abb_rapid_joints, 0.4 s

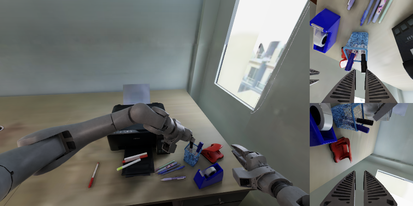R joints -115 -61 15 -140 -51 -39 7, 459 -370 166, 92 -6 -38, 38 21 90, 24. L joints -5 29 69 -107 86 -47 -36, 533 -171 159, 41 -58 -70, 71 69 -14, 27. Base. Camera 46 28 675, 86 -1 -51, -1 -100 0
T_ROB_R: MoveAbsJ [-115.3,-60.5,14.9,-139.6,-51.4,-38.8,6.5], vmax, fine, tool0;
T_ROB_R: g_MoveTo 23.7;
T_ROB_L: MoveAbsJ [-4.6,29.3,68.6,-106.8,86.0,-46.7,-36.5], vmax, fine, tool0;
T_ROB_L: g_MoveTo 26.6;
Set_base [0.0,0.0,0.0];

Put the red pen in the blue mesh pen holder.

T_ROB_R: g_MoveTo 24.2;
T_ROB_L: MoveAbsJ [12.1,42.3,55.2,-124.9,64.2,-28.1,-54.3], vmax, fine, tool0;
T_ROB_L: g_MoveTo 26.3;
